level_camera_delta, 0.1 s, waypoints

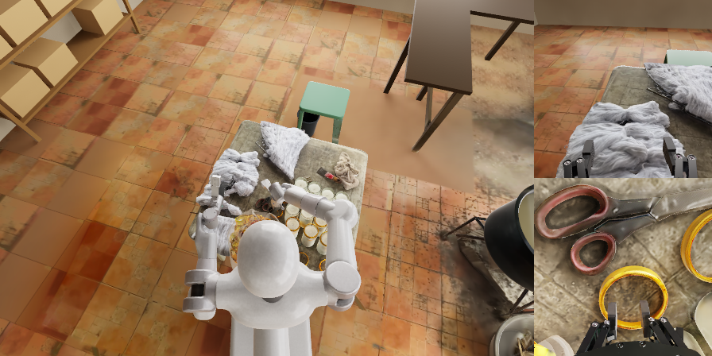R 34 1421 580, -3 100 5, 86 0 51, 23. L -223 1212 676, 14 24 96, 99 -2 -14, 71. Camera 1454, -1 87 49, 100 1 0

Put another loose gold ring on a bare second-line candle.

R500506501502500500499
